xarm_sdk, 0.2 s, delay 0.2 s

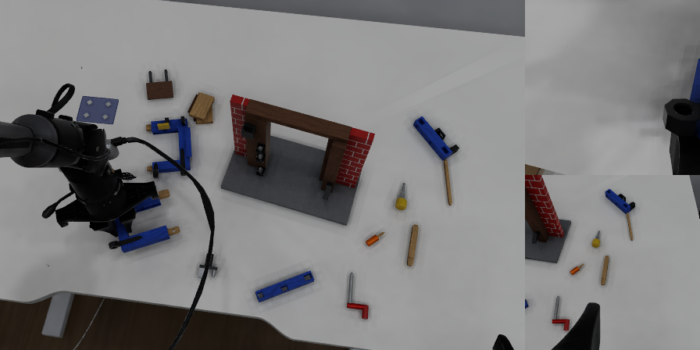R 99 -296 301, 78 6 -62, 2 -100 -7, 100. L 251 238 43, -14 -7 -99, 44 -90 0, 14. Camera 5 -17 886, 39 5 -92, 13 -99 0
right.set_servo_cartesian([99.4, -296.5, 300.7, -173.5, -51.1, -3.6])
right.set_gripper_position(850)
left.set_servo_cartesian([251.0, 237.7, 42.6, 179.9, 9.3, 25.9])
left.set_gripper_position(117)

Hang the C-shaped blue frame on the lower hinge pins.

right.set_servo_cartesian([99.4, -296.6, 300.7, -173.6, -51.2, -3.6])
left.set_servo_cartesian([250.7, 237.6, 45.6, 180.3, 9.3, 26.4])
left.set_gripper_position(12)
